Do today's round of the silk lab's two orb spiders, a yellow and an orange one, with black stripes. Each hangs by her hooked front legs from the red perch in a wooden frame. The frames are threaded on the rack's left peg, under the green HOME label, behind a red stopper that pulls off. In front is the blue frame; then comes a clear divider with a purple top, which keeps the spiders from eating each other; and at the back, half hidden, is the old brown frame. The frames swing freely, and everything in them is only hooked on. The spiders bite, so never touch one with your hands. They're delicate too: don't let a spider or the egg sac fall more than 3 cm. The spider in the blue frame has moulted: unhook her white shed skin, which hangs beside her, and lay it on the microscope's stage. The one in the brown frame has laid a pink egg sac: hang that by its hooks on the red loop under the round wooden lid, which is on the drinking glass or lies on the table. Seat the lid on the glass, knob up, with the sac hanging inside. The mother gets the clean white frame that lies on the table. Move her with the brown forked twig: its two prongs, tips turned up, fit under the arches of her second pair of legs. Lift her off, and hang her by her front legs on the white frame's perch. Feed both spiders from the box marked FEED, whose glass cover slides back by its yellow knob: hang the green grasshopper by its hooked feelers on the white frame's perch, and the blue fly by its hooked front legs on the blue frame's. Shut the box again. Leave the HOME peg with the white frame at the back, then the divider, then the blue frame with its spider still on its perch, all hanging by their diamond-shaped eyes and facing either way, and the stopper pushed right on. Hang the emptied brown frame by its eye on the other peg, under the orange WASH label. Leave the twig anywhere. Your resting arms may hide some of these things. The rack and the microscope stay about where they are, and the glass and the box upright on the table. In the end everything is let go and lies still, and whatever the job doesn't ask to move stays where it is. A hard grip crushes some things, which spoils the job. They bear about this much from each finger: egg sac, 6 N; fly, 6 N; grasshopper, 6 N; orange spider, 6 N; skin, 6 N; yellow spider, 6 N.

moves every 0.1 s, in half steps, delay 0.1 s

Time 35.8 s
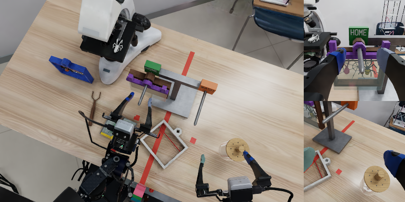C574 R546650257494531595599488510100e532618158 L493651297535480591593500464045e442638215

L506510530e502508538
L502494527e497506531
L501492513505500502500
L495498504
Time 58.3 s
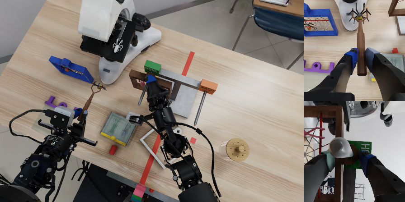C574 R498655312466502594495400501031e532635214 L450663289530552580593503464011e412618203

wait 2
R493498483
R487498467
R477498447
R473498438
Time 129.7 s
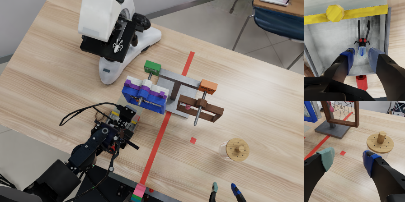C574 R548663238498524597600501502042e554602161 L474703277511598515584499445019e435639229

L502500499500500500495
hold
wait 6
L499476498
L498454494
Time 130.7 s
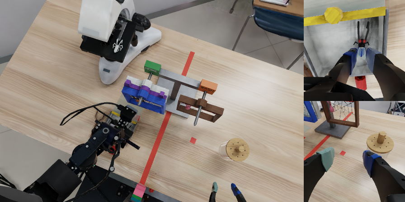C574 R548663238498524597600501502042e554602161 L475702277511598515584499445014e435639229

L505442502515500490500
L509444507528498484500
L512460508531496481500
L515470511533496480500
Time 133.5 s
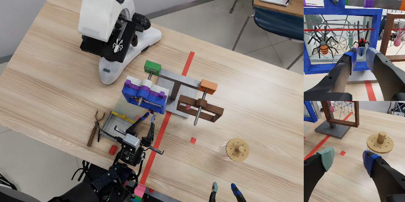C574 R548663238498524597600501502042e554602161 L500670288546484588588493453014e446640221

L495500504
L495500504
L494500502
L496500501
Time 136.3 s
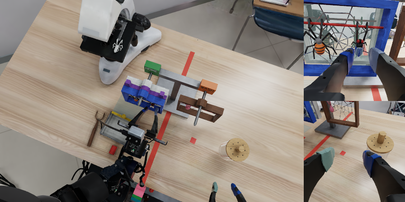C574 R548663238498524597600501502042e554602161 L501673295540486591591493459022e451640227

L481500458
L468508452490500506500
L460512460480502514500
L462512476474504515500
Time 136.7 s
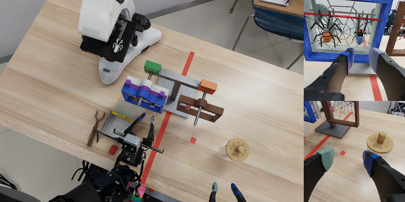C574 R548663238498524597600501502042e554602161 L497675288539493592591492460022e446639221

L468510489472504516500e430486487
L469508497472504516500e436484496
L470508499472504516500
L468512496468502517500
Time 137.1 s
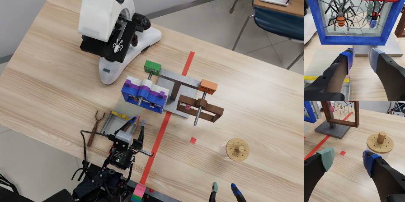C574 R548663238498524597600501502042e554602161 L490678286541518590591494459022e433637217

L467512498471502518500
L467510498470504516506
L465512499470504516506e472486494
L466510501470502516505e482488492
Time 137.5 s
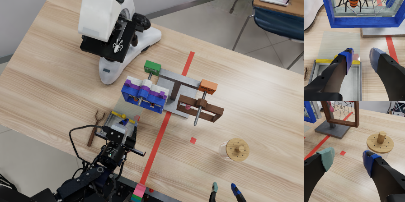C574 R548663238498524597600501502042e554602161 L483682285539544581591496458026e424634217

L464512501470500516500
L468510502471504518500
L467514503471504518500
L473514513475502514500e499502518
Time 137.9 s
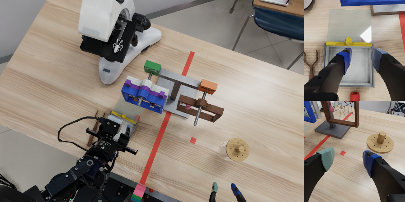C574 R548663238498524597600501502042e554602161 L476686283533567567590498457029e421632218

L479520517479502513500e509508516
L492520523490500506500
L503522523
L503516514
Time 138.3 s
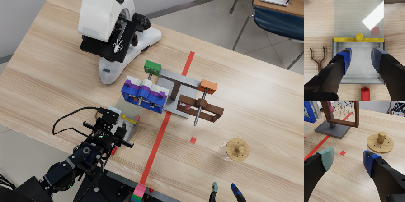C574 R548663238498524597600501502042e554602161 L473690286529576558590499456029e421633222

L502506506
hold
hold
hold
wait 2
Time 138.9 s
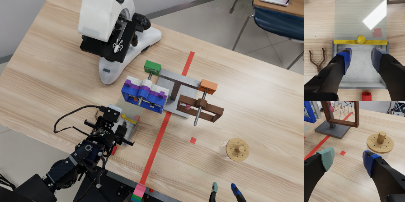C574 R548663238498524597600501502042e554602161 L473691287528577558590499457029e423634223

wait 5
L504512509
L509524516
L510530520
L510530520501500502500
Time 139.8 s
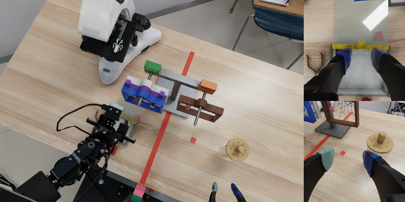C574 R548663238498524597600501502042e554602161 L474694290528576558590499457029e424635224

L505518513
L501506504
L498500501500500500480
L500500500502500499480
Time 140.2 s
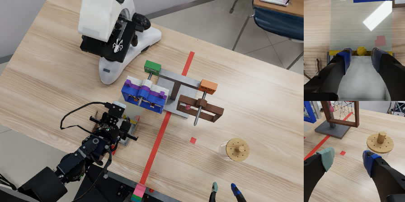C574 R548663238498524597600501502042e554602161 L475697292528576558590499457025e427636226

L498500501502500499489
hold
hold
hold
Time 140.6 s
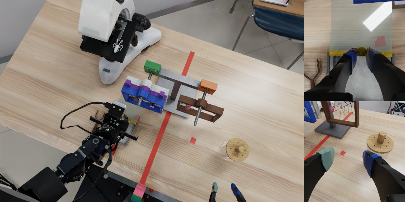C574 R548663238498524597600501502042e554602161 L476697292528576559590499457013e427636226

L500500500500502500505
hold
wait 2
L493500481
L483500464
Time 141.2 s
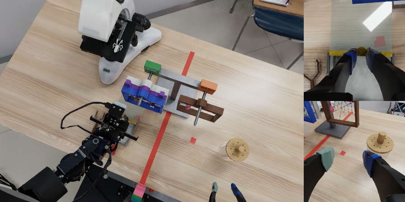C574 R548663238498524597600501502042e554602161 L476697291529576559590499457013e427636226

L475500449
L474500446
L475502443
L475502443
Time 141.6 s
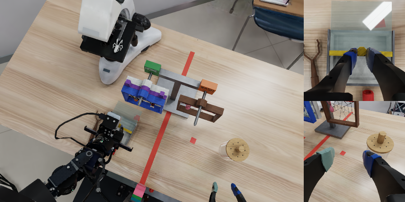C574 R548663238498524597600501502042e554602161 L471697282529576559590499457013e422633219

L475502448
L477502449
L486502469
L495502487
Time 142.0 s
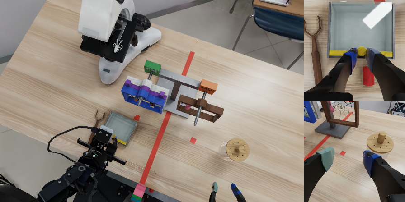C574 R548663238498524597600501502042e554602161 L467697273529575559590499457013e419629213

L499500496498500501518
L499500496498500501518
L497502499498498501512
L497502499
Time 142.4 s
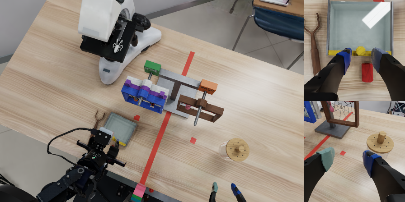C574 R548663238498524597600501502042e554602161 L467697272529575559590499457029e418628213

hold
hold
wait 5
L492494480
L483488457504500499500
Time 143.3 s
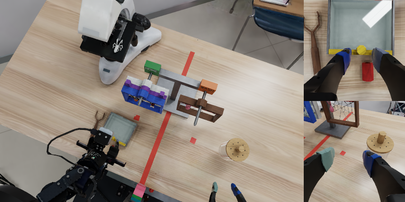C574 R548663238498524597600501502042e554602161 L467697272529576559590499457030e418628212

L479494431516498496505
L479502420525496492505
L487518423519496493500
L491526441516498496500
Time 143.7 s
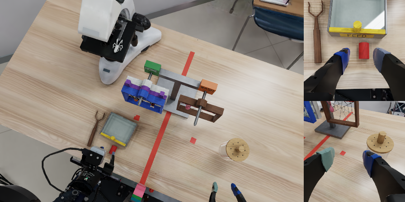C574 R548663238498524597600501502042e554602161 L463695260530566569592500460034e417623204

L502522484510500498500
L508526503
L509510516
L505504507
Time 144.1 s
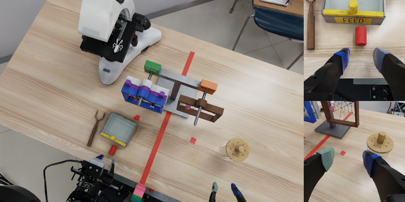C574 R548663238498524597600501502042e554602161 L463699257531562573592501460034e421624202

hold
hold
hold
hold
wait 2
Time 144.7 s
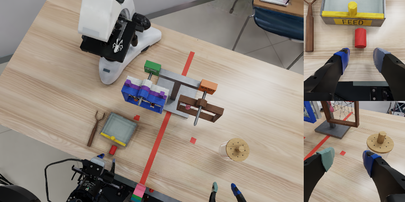C574 R548663238498524597600501502042e554602161 L464699257531562572592501460034e421625202

hold
L504508511
L509516522
L512518534
L511520532502502499500
L506512519
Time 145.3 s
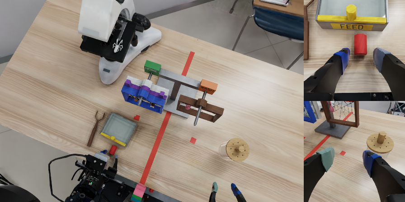C574 R548663238498524597600501502042e554602161 L465702261532561572591501459034e423628205

L501504508
L501498502500500500465
L500500500500498500465
L498500501500498500479
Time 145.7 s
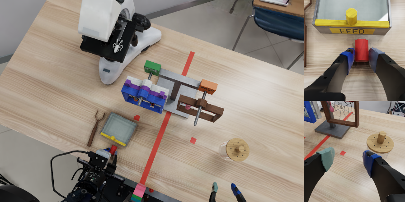C574 R548663238498524597600501502042e554602161 L466704263532561572591501459020e424629206

L500500500500500500482
L498500501500500500482
L498498501500500500482
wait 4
L500476500
L501454502
L517426510
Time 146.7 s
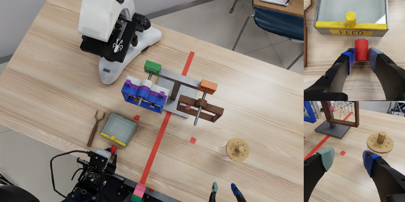C574 R548663238498524597600501502042e554602161 L466701263532562572591500459018e423628205

L531410518502498499490
L547398526
L552396527503498497490e512492476
L551396536503496497490e529504475
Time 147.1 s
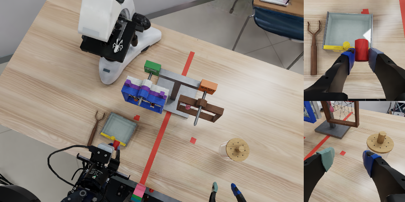C574 R548663238498524597600501502042e554602161 L472684266531562572592501460018e420625203

L548398543500492496490
L547402552503494497490
L553402556505496496490e559540513
L544420551505496496490e566538514
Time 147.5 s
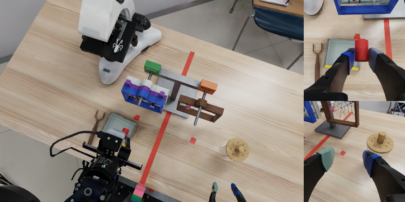C574 R548663238498524597600501502042e554602161 L481666274528563572593502462018e426628203

L536434546502496495490
L523464540
L520480539
L509494522
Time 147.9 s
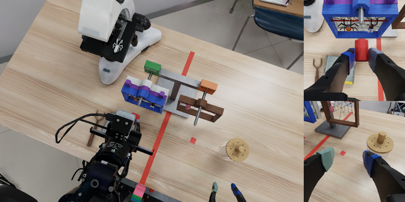C574 R548663238498524597600501502042e554602161 L487655282528562573593500464018e435634207

L501500508
hold
hold
L501500508
L503500514
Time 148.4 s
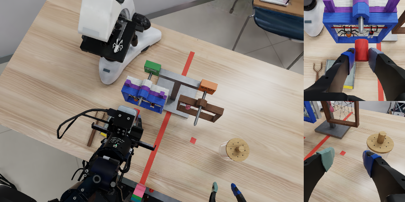C574 R548663238498524597600501502042e554602161 L488655284528561574593500464018e437635210

L504498511
L504500509
L505502513
L506500515e501508523
